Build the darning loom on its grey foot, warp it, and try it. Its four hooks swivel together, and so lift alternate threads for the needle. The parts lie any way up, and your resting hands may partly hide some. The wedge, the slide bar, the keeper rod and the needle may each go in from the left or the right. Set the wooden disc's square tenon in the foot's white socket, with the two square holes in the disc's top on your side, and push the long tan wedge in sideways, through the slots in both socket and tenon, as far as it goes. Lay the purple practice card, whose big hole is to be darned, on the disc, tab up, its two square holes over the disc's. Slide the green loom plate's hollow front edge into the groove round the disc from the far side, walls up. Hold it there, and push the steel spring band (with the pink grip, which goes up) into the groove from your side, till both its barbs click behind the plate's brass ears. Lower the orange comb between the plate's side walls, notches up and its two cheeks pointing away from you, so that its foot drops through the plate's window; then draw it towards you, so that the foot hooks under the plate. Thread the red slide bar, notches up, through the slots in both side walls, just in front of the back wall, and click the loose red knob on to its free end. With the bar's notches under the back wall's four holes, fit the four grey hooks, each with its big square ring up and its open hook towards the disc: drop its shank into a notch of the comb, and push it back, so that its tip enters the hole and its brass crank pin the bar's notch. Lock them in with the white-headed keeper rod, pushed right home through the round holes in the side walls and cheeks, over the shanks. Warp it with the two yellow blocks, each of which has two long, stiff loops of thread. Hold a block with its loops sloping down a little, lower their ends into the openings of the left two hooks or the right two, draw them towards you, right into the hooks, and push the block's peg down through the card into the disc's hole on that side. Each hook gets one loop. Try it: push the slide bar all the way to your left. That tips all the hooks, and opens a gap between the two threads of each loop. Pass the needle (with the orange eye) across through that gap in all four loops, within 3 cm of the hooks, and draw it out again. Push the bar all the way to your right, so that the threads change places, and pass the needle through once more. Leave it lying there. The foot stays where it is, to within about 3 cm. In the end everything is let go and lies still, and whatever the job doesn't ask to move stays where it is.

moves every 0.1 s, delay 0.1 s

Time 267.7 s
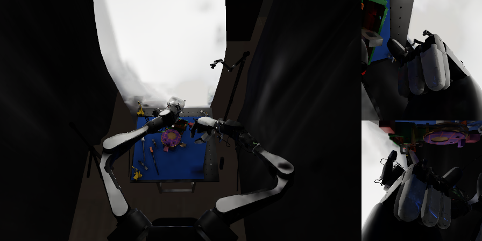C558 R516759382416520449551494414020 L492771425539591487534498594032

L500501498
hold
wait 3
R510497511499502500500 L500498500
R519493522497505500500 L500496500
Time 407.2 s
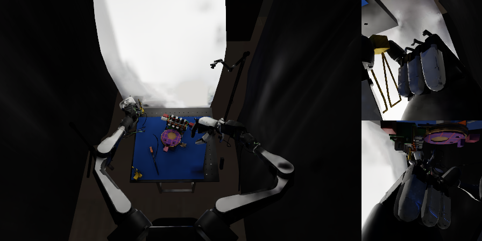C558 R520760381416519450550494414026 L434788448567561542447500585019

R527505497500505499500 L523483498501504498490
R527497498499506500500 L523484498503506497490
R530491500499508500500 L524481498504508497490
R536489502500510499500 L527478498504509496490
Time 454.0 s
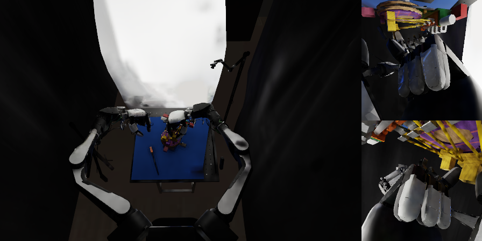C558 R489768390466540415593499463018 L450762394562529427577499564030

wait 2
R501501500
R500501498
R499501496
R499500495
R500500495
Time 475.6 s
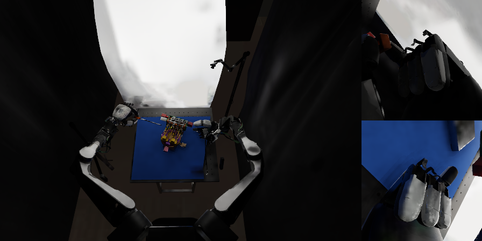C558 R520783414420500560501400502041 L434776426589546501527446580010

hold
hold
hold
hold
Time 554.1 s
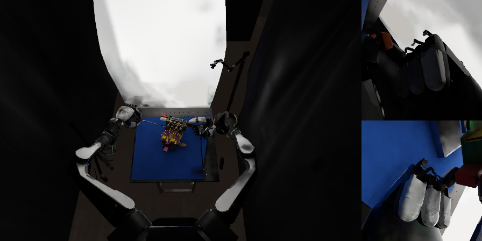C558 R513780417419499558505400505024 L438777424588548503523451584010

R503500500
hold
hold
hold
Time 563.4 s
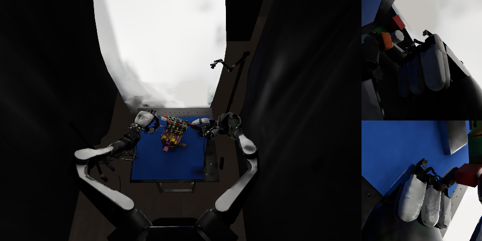C558 R518781415418500557504400506024 L466777414587549501527450582010

L511499496
L510499497
L508499498
L509500497
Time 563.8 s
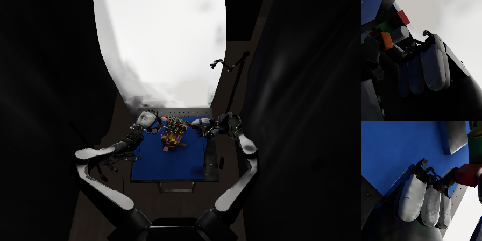C558 R518781415418500557504400506024 L469777413588548500527450582010

L507500498
L507499498
L507499498
L505499498
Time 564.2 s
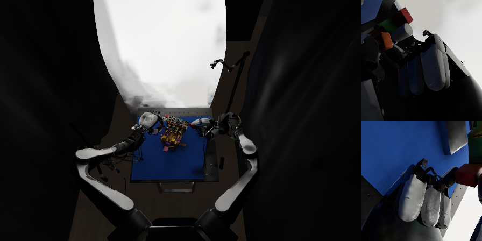C558 R518781415418500557504400506024 L471777412588548500527450582010

L503500499
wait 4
L501501500
hold
R501500500500500500521 L500501500500500500523
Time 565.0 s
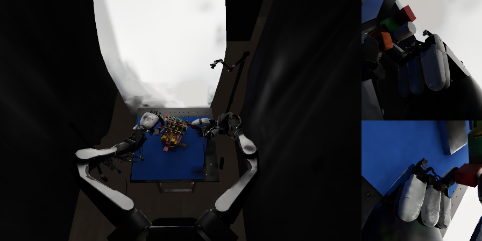C558 R518781415418500557504400506024 L473777412588548500527450582010

R501500500500500500521 L499501500500499500523
R500500500500500500516 L499501500500499500517
R500500500500500500511 L500501500500500500511
R499501500500500500508 L500501499500500500508
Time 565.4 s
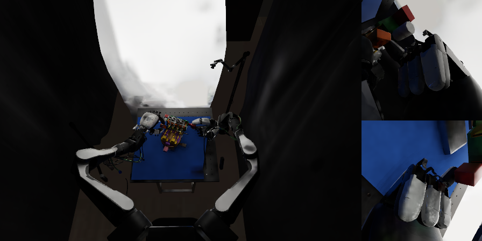C558 R518780415418500557504400506033 L472777412588547501526450582022

R499501500500500500506 L501501499499500500506
R499500500500500500505 L500501500499500500505
R499500500499500500505 L500500500500500500505
R500500500499500500505
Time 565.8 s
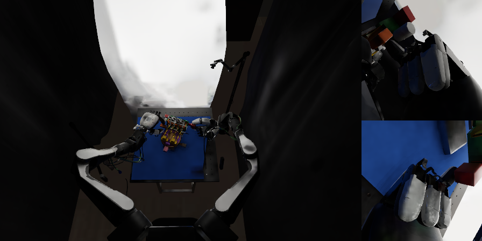C558 R518780415418500557504400506034 L472777412588548501526450583024

R500500500500500500505
R499500500500500500505
R500500500500500500505
R500500500500500500505
R504500498500500500505 L498495500
R509500496500500500505 L496491500
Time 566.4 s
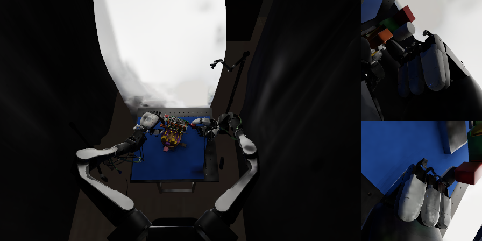C558 R519780415418500558504400506035 L473777412588548500527450583025

R518500494500500500505 L491484500
R525501493 L485479501
R530499491500501499510 L477476502501500500518
R529498490500501499510 L472478504501499501518
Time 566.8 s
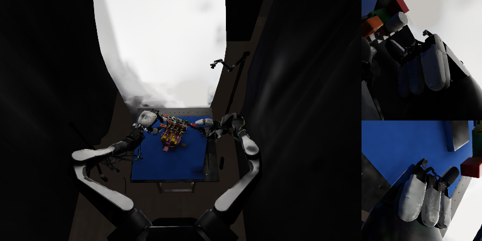C558 R525780413418499557504400505037 L469770411589546499527450583028

R526497491500501500508 L471481505501498502514
R517498495500501500506 L481488503500499501509
R512498495499501499510 L485492503500500501516
R510497495500500500510 L485495503500500501515
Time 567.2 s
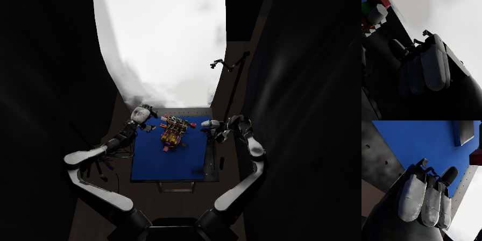C558 R532779410418500558504400505041 L462765413588547500527450583040

R509497494500500500508 L484495504501499501512
R510498496500501499506 L484495505501499501509
R508499496500500499505 L488496504501499501507
R507499497500500500505 L489497504501499501505
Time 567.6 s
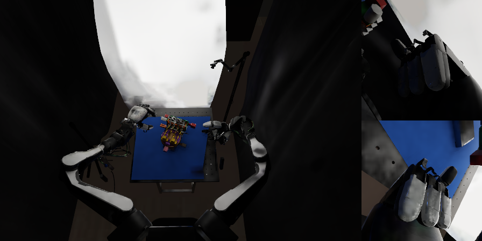C558 R534778408418500558504400505044 L458763414588547500527450582047

R506499497500501500505 L490497502500500500505
R506499497500501500505 L490497503
R506499497500500500505 L490497503
R505499499500500499505 L493499502
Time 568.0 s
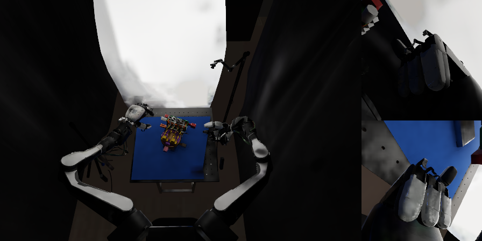C558 R536778407418499558505400505045 L455762415588547500527450582048

R503500499500500499505 L496500501
R501500500500500500505 L498500501
hold
hold
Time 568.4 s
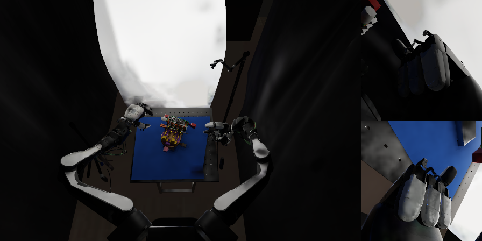C558 R536778407418500558504400505045 L454762415588547500527450582048

hold
hold
hold
hold
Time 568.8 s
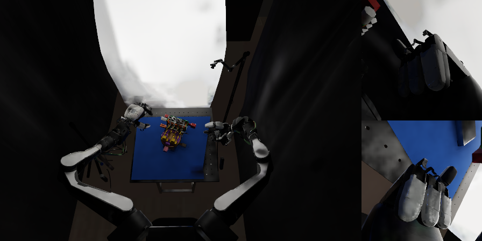C558 R536778407418500558504400505045 L454762415588547500527450582048

hold
hold
hold
hold
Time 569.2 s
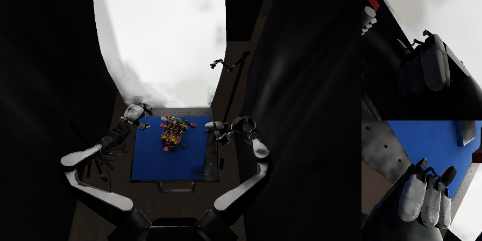C558 R536778407418500558504400505045 L454762415588547500527450582048

hold
hold
hold
hold
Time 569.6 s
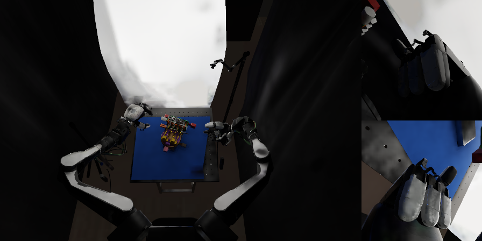C558 R536778407418500558504400505045 L454762415588547500527450582048

done
